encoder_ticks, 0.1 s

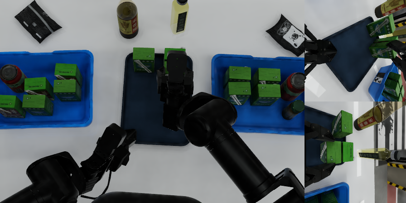R joints -25 -16 41 -87 -62 37 -54, 553 -64 93, 70 -1 -71, -1 -100 1, 57. L joints -8 43 -56 -103 40 23 19, 374 54 20, 59 -42 -69, -58 -82 0, 0. Camera 134 -10 1176, 28 1 -96, 3 -100 0
1761,1871,2517,1063,1345,2469,1437,57,1955,2532,1408,875,2503,2314,2268,0

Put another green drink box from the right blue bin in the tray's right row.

1760,1873,2520,1072,1351,2461,1446,45,1956,2532,1405,878,2506,2324,2268,0
